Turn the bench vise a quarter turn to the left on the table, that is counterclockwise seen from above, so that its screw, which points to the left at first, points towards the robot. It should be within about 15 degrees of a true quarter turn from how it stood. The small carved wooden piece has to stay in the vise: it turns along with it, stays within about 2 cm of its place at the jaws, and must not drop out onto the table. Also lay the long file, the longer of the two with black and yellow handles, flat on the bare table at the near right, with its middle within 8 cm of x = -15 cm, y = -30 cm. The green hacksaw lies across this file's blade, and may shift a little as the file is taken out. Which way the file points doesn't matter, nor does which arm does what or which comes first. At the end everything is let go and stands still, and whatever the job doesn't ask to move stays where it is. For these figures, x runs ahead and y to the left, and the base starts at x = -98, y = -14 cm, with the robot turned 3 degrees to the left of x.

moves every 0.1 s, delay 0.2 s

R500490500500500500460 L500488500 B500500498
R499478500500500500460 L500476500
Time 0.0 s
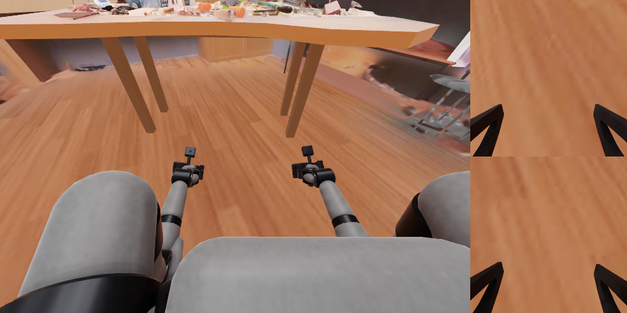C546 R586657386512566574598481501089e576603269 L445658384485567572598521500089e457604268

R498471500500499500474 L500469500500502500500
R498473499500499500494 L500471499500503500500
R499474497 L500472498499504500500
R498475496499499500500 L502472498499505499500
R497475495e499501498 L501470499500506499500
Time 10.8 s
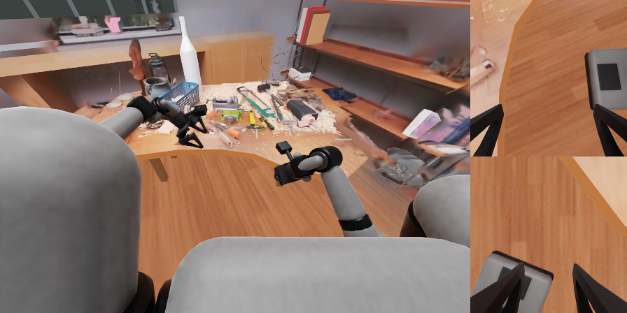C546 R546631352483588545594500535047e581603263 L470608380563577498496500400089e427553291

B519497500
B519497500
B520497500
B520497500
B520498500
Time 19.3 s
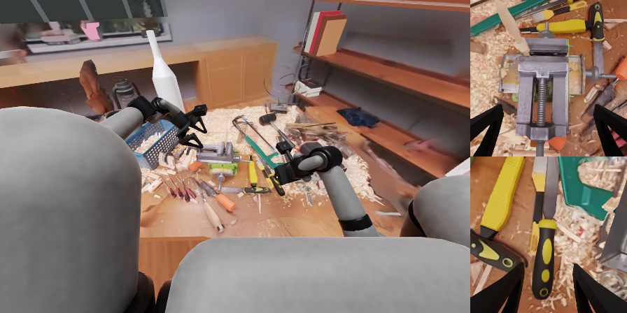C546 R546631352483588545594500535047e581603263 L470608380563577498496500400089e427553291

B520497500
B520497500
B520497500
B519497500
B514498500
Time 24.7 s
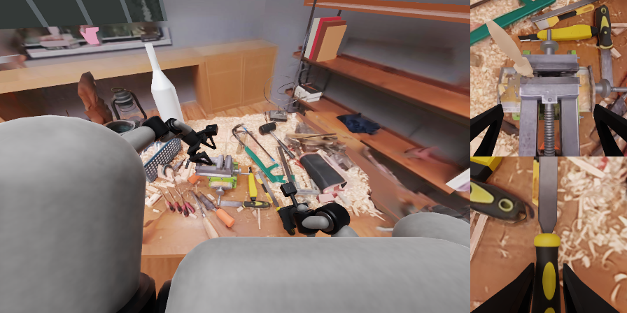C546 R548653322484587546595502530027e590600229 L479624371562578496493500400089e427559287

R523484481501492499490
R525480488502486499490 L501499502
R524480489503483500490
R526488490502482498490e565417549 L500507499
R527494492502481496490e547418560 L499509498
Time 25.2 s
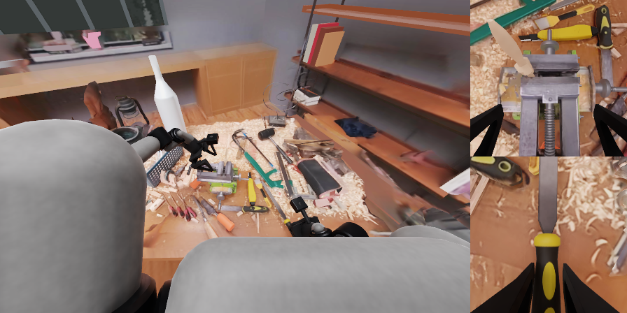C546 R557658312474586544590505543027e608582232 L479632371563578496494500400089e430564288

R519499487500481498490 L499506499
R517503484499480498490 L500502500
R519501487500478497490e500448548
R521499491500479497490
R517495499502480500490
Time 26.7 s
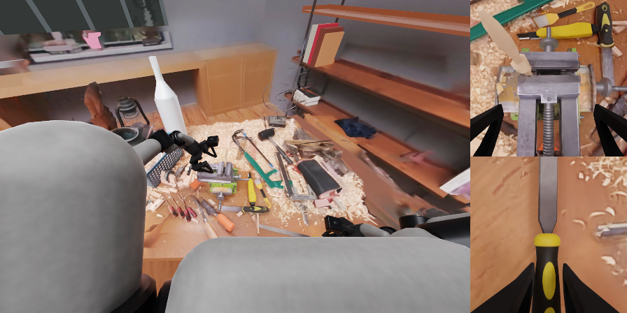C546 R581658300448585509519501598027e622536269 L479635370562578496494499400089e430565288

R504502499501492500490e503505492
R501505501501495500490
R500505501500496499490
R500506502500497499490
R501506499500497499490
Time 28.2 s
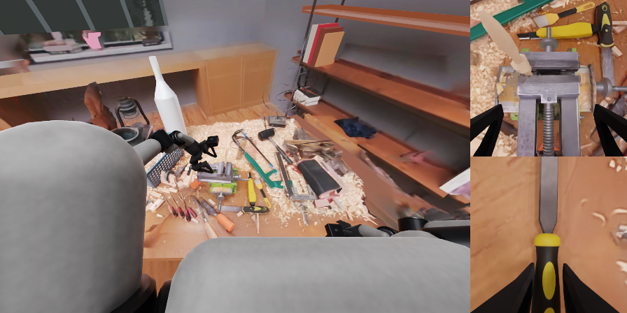C546 R583663299448586501503500600029e624541264 L479635370562578496494499400089e430565288

R507464500
R508453507
R509451511
R505470506
R500488505e498490499
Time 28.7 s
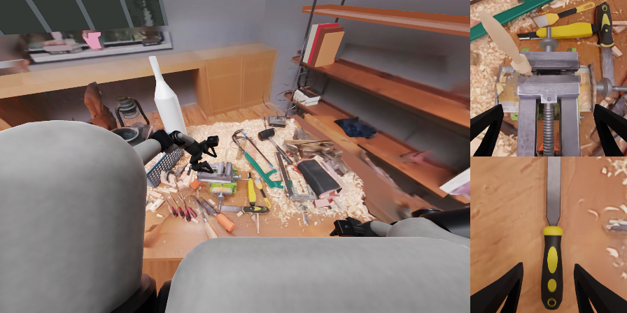C546 R587649298450586500502501600049e621529269 L479635370562578496494499400089e430565288

R496497503e502500496
R497497501
R499498500
R499499499
R498499499
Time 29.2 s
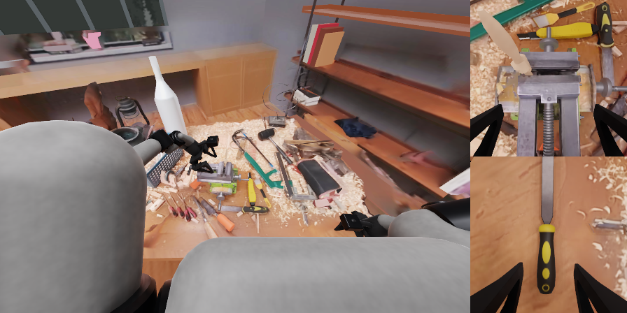C546 R588646299450586502503500600049e620523270 L479635370562578496494499400089e430565288

R498499499
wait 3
L502501500
L504503500501499499500
L505505500
L505506498
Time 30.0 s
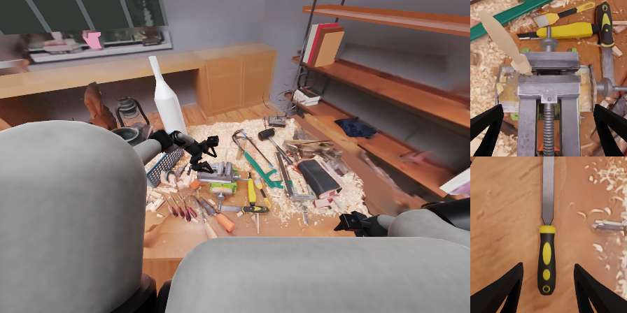C546 R587646299449586502503500600049e620523270 L479635371563578497494500400089e430565288

L505505499
L504505500
L503505499
L504505499
L504506499
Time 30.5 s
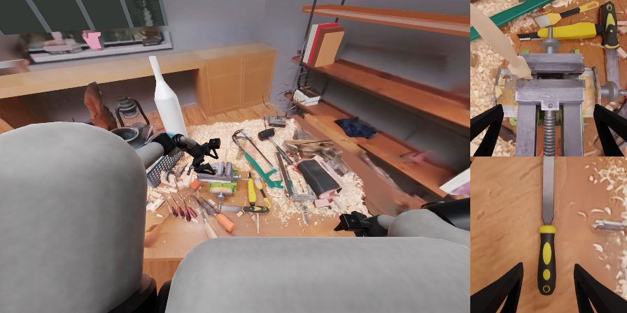C546 R587646299449586501503500600049e620523270 L481638370563578497495500400089e432567288

L503506499
L503506499
L503506500
L504506500
L504505500
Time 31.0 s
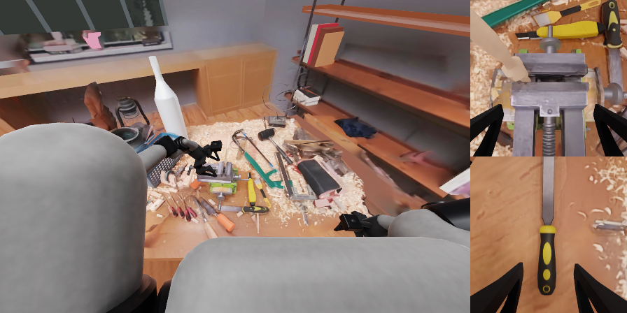C546 R587646299449586501503500600049e620523270 L482642370563578497495500400089e433569289

L503506500
L502505500
L502506500
L503506500
L503505500
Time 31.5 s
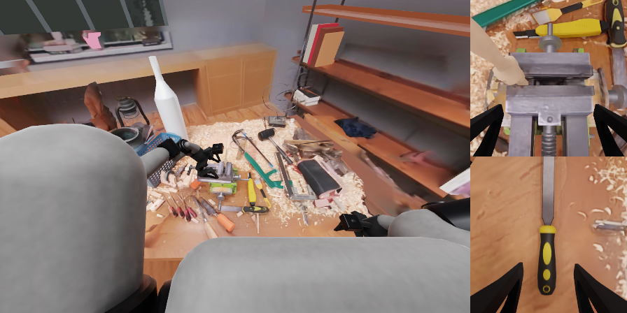C546 R587646299449586501503500600049e620523270 L483645370563578497494500400089e435570289

L502502500
hold
hold
hold
hold
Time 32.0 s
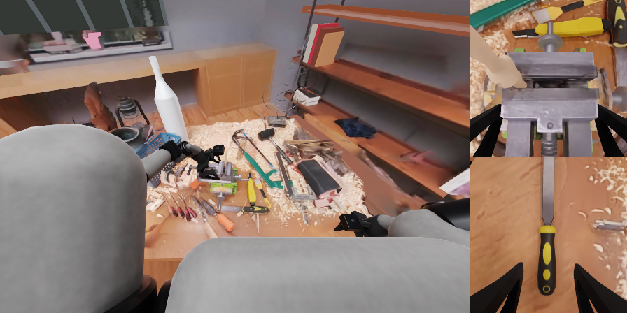C546 R587646299449586501503500600049e620523270 L484646370563577497495500400089e436571290

L500499500500500500460
L500499500500500500460
L500499500500500500460
L500499500500500500460
L500499500500500500460
L500499500500500500460
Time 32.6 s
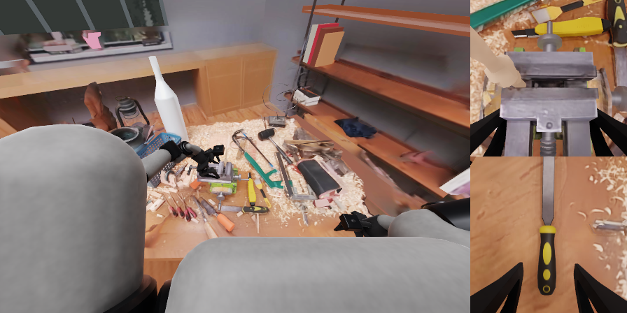C546 R587646299449586501503500600049e620523270 L484646370563577497494500400074e436571290

L500493500
L500486500
L500482500
L500478501
L502476503501496498490
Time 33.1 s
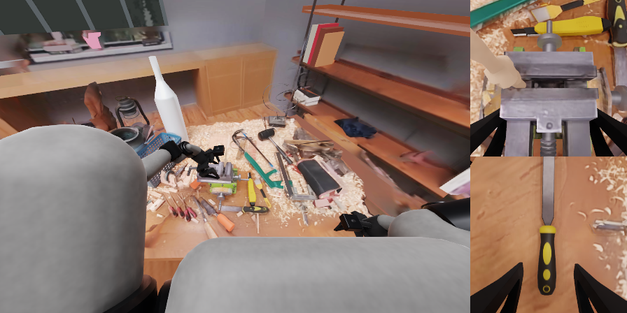C546 R587646299449586501503500600049e620523270 L483646369562579496495499400074e434570288

L504474505502493498490
L505475506503489498490
L504476508504486498490
L505476508505485497490
L506476507505485497490
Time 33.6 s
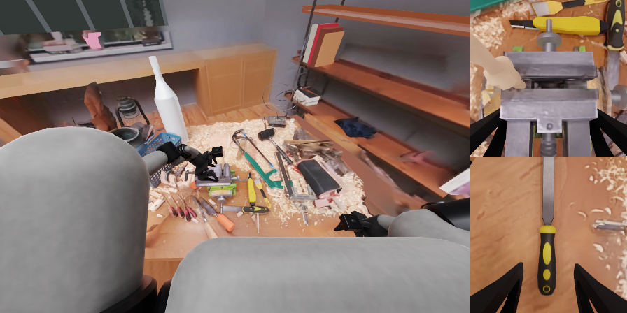C546 R587646299449586501503500600049e620523270 L481646365560580504513496401074e428568284

L507476507504485498490
L508476508504486498490
L508476509505486497490
L508476509505486497490
L507476509505486498490
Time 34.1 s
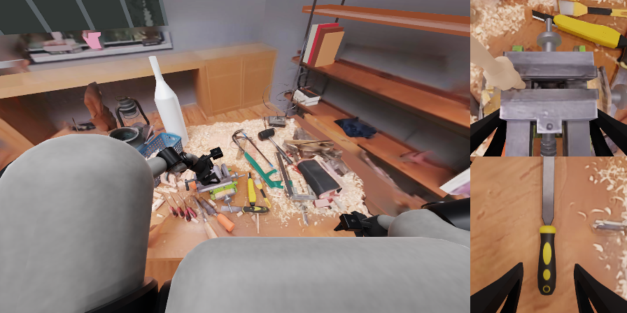C546 R587646299449586501503500600049e620523270 L481646363555580522541497409074e424568278

L506476511505485498490
L505476512505485498490
L506475512506485498490
L507475511506485498490
L508476511506486498490
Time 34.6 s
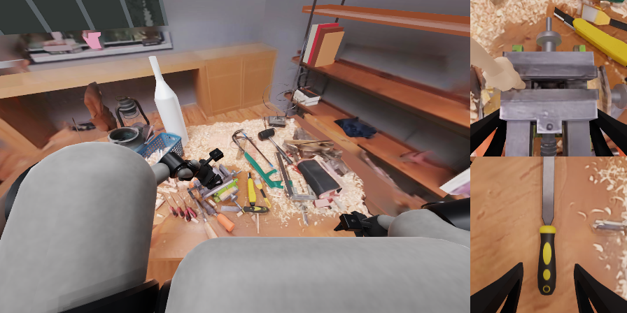C546 R587646299449586501503500600049e620523270 L481646361545581537566497425074e423572273

L508475513506486498490
L509475513506485497490e509519494
L511475513506485497490e513524492
L512475513507485497490
L513475513507485497490
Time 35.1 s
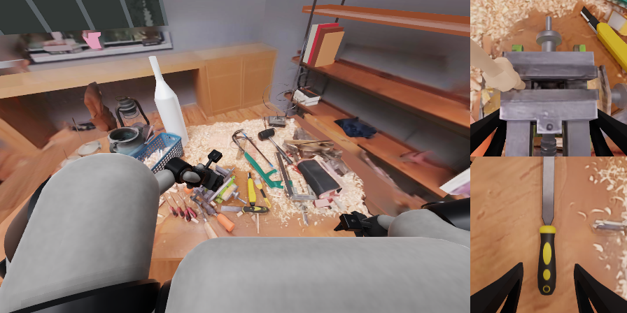C546 R587646299449586501503500600049e620523270 L480646359531582548585500447074e427581268

L510474514506485497490
L508474515506485497490e545547483
L508474514507484498490e564555477
L511477513508482497490
L515477511507484495490
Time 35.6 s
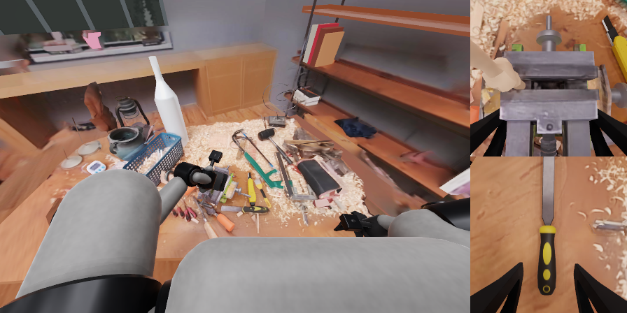C546 R587646299449586501503500600049e620523270 L480646358513582555596503473074e441597261

L510480513507487496490
L503482514507489498490e538510498
L501486515507493499490
L501489513506497499490
L501490511505499499490
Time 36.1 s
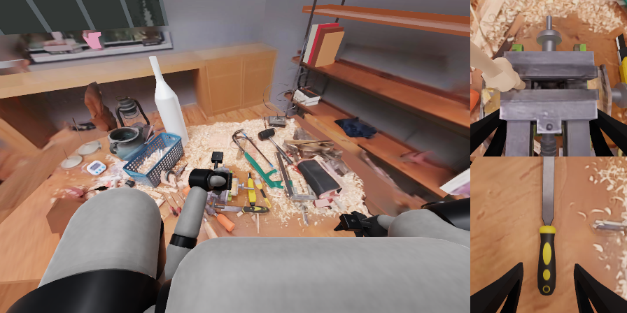C546 R587646299449586501503500600049e620523270 L484646358504581559600500493074e465609254

L501493509504500499490e513501500
L501496508503500499490e516502499
L500499505
L501501503
L501501503
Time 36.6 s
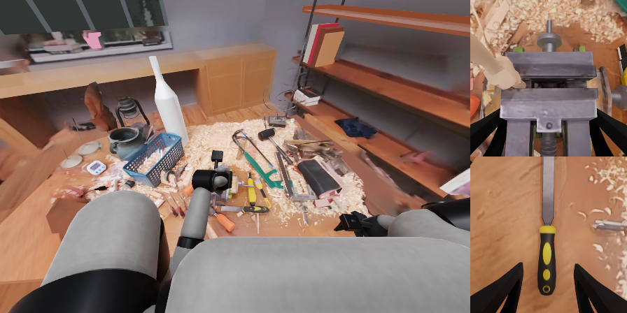C546 R587646299449586501503500600049e620523270 L484646361503579562600500494074e470610253

L501500503e510501498
Le510501498
hold
hold
hold
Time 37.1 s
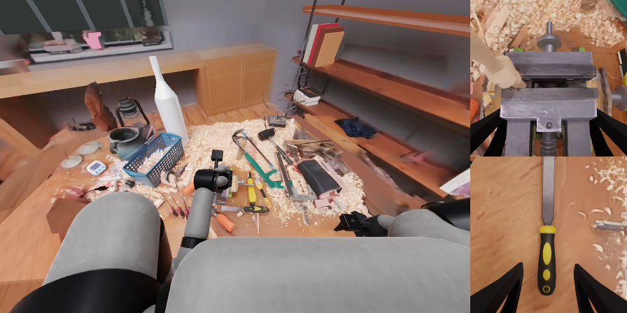C546 R587646299449586501503500600049e620523270 L484646362504578563600500494074e472610253

L500499500500500500517
L500499499500500500517
L500490496503500499515
L500481492506500499500e508502483
L499474491508500500500e508502479
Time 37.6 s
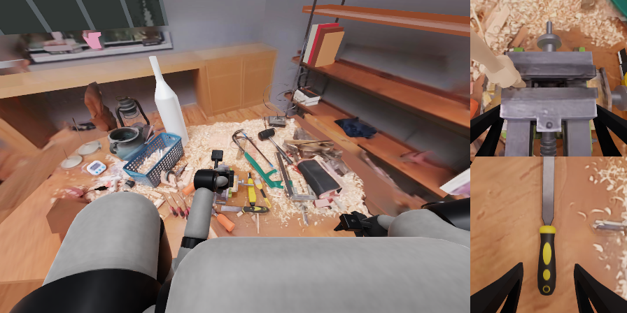C546 R587646299449586501503500600049e620523270 L484645361504577564600500494089e472611251

L502475488508500499500
L504474490509501499500
L501476491509501500500
L501488494505501500500
L502496497
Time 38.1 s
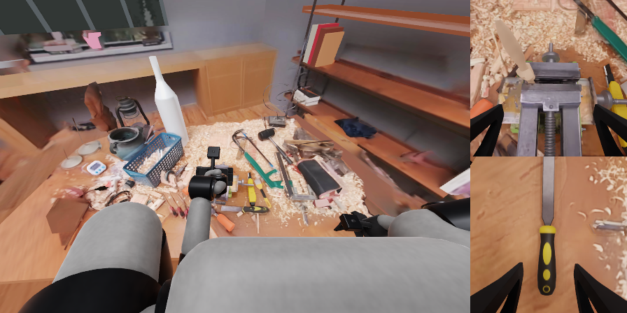C546 R587646299449586501503500600049e620523270 L483632357504566575600499495089e474611244

L502499499
L502500500
L502500499
L502499500
L502499500
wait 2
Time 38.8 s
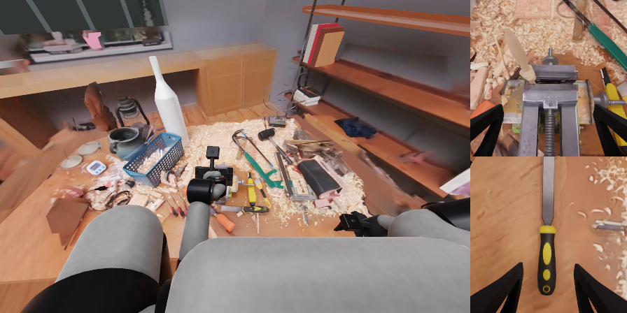C546 R587646299449586501503500600049e620523270 L483631357504565576600499495089e473611241

hold
L492499497499503501460
L483499493498506501460
L471499490497508501460
L470498489496510500460
L467498489495511501472
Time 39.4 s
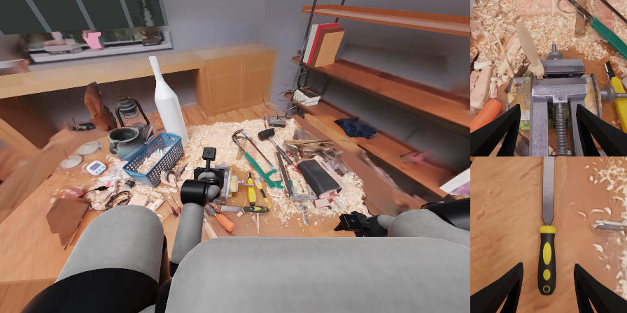C546 R587646299449586501503500600049e620523270 L477631354509566574599500488039e464609240

L464496491496512504488
L479497495498508502500
L481499494497509501500
L475500493495512500500
L475500496497508503500
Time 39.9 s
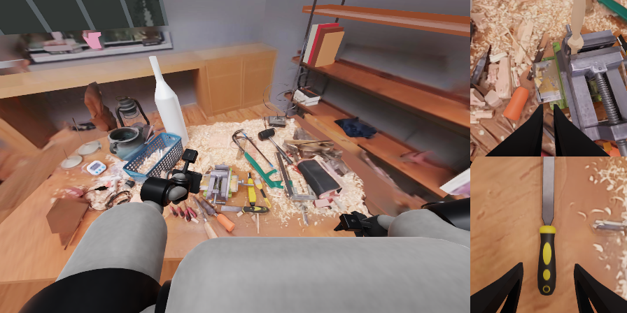C546 R587646299449586501503500600049e620523270 L464631350521571567596499471010e440600238

L480508494495509501500e471476499
L475512492494512501500e466469499
L466510493494510504500
L474513493494511503500
L473518493493512503500
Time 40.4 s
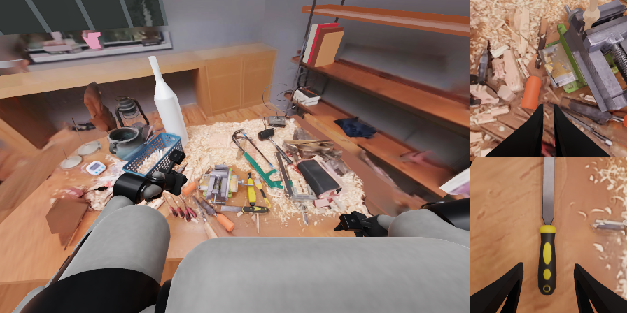C546 R587646299449586501503500600049e620523270 L449634348528577557589502454010e427590238

L478513495495507503500
L486512498497504503500
L492518499497505502500
L489524499496504502500
L492517502498502502500
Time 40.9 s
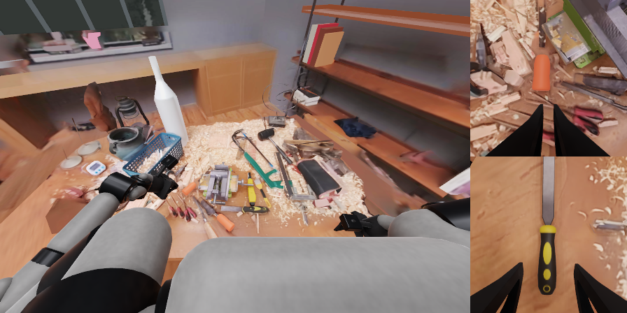C546 R587646299449586501503500600049e620523270 L441643345533583545581499442010e420582240

L495511504500502502500
L496509503
L496508502
L497506502499500501500e498496505
L498505502e498496506
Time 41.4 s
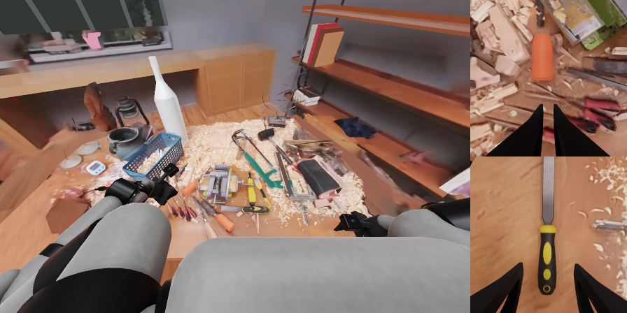C546 R587646299449586501503500600049e620523270 L439652345532585542579500439010e419580243

L497503503
L497503503
L498505502
L498502503
L499499503
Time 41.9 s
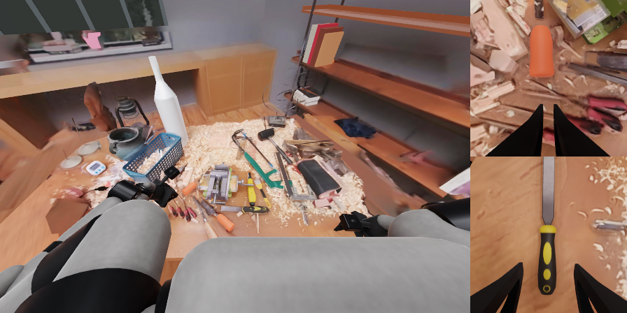C546 R587646299449586501503500600049e620523270 L438655344532586540579499438010e418580244

L499498503
L500498503
L500498502
L500498502
L499498502
L499498502
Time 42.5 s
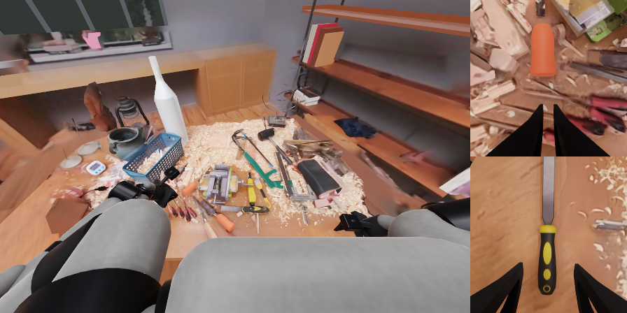C546 R587646299449586501503500600049e620523270 L438656345532585541579500439010e418580244

L499498501
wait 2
L501502500
L501505501
L500504502
L500503503
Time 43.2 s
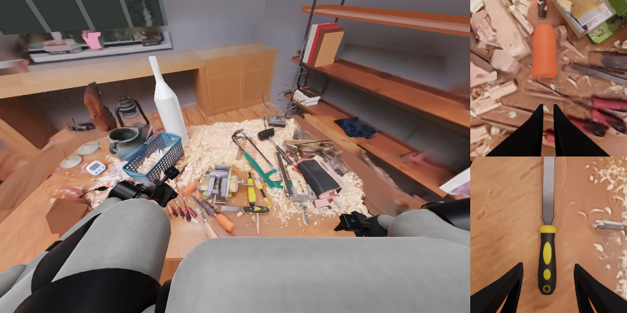C546 R587646299449586501503500600049e620523270 L438656345532585541579500439010e419581245

L500503504
L501505503
L502505503500499500500
L501505504
L501505504
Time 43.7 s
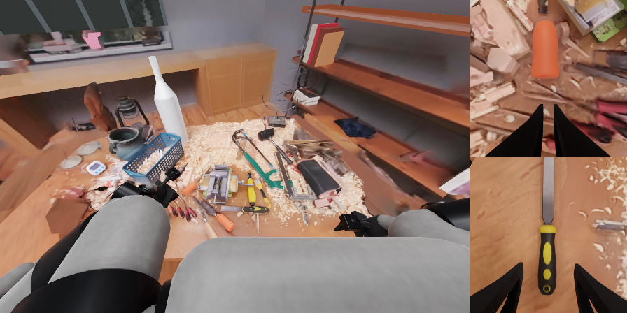C546 R587646299449586501503500600049e620523270 L438659346532585541580500440010e420582246

L500505503
L502505504
L502505504500500499500
L502504504
L502504505
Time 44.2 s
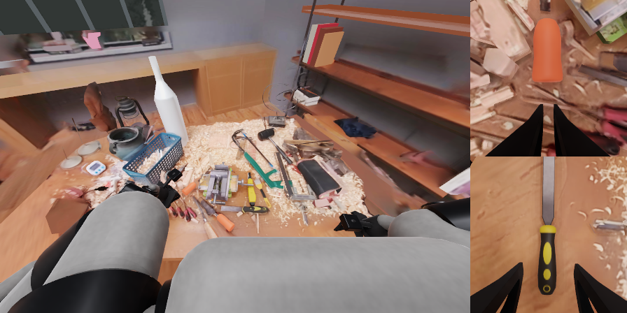C546 R587646299449586501503500600049e620523270 L439663347532585542580499440010e421584248

L503502504
L504502504
L504503504
L504503503
L505501504
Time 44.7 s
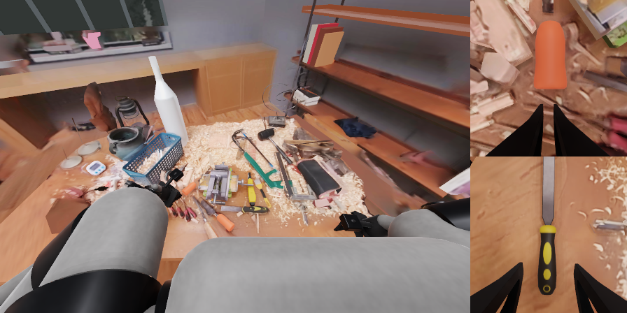C546 R587646299449586501503500600049e620523270 L439665350531585542580500441010e423585250

L505500506
L503499505
L503498504
L504499504
L505500504
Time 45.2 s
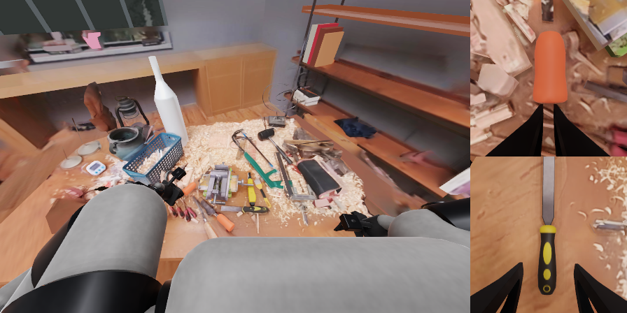C546 R587646299449586501503500600049e620523270 L441665352532585542580500440010e424586252

L505499505
L505500505
L505500504
L505499504
L505499505
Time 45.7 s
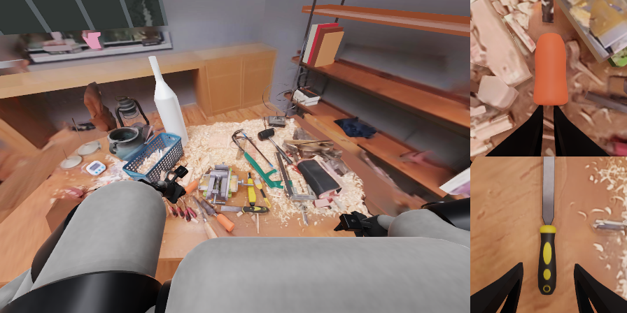C546 R587646299449586501503500600049e620523270 L443665354532585542580500440010e425587254

L505499504
L505499504
L505500504
L505500505
L505499505
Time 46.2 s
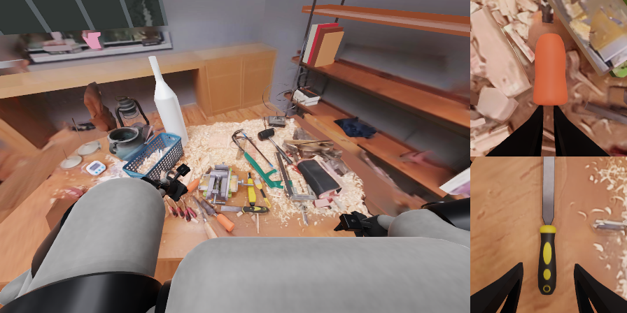C546 R587646299449586501503500600049e620523270 L445665357531585542580500440010e426587256

L504499503
L504500502
L503500501
L503500500
L502500499
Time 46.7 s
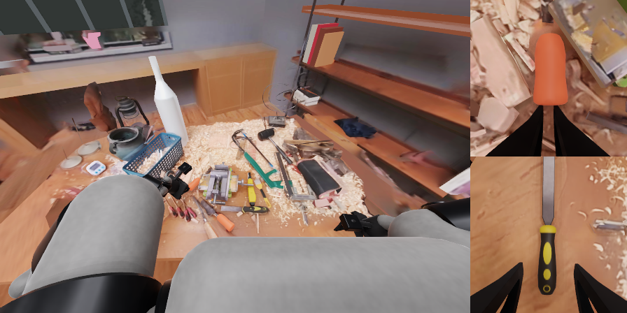C546 R587646299449586501503500600049e620523270 L446665359531585543580500441010e427588258

L502500499
L502500499
L502499499
hold
hold
hold
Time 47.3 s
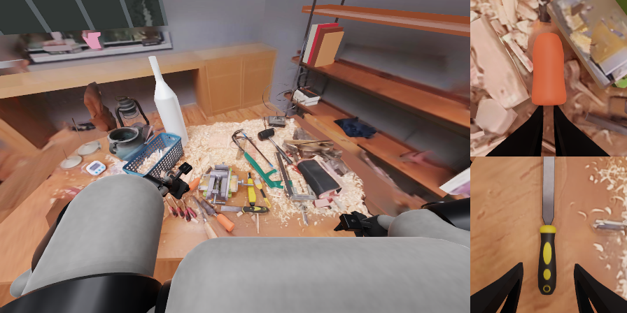C546 R587646299449586501503500600049e620523270 L446665358532585542580499440010e427587258

hold
L497493496
L494487493
L491475492
L490468490
L494479494
L496494496
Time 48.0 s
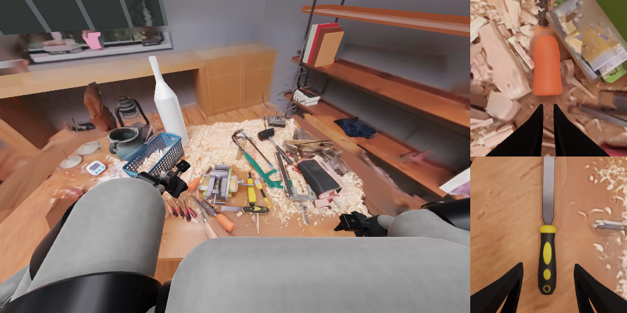C546 R587646299449586501503500600049e620523270 L445656356532585542580499440010e424585256

L498503496
L499502497
hold
hold
hold
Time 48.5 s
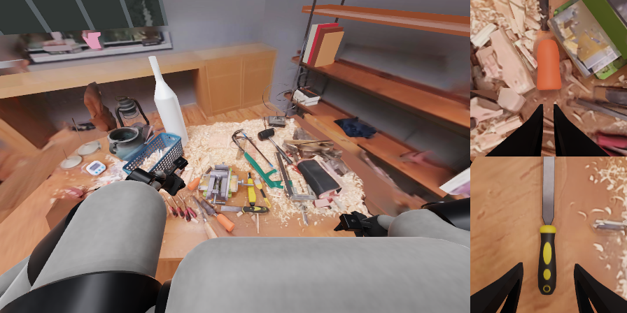C546 R587646299449586501503500600049e620523270 L444654356532585542580500440010e422584254

hold
hold
hold
L499492499500499501540
L498486497500499501540
L497479497501500500540
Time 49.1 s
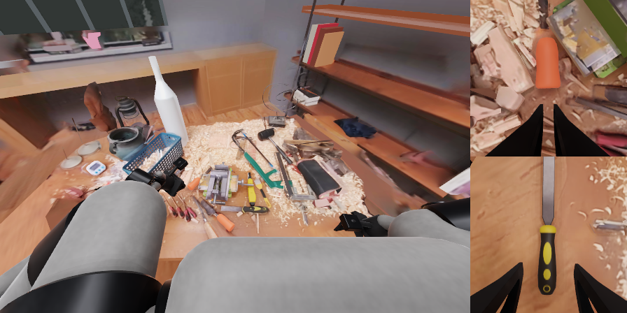C546 R587646299449586501503500600049e620523270 L444654355532585541580499441024e422583253

L495477496501500500540
L496480494500501501534
L498484494500501501518
L500491497499500500505
L501497499
